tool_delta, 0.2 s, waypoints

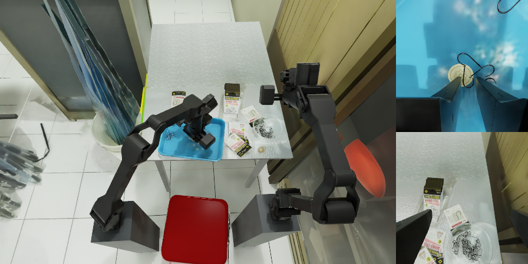R 297 630 529, -1 66 75, 100 0 2, 86. L -10 897 484, -1 100 -1, 71 0 -70, 15. Camera 912, 1 87 50, 100 -1 0

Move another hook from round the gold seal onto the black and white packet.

R500500500500500500501 L500501502500500500505
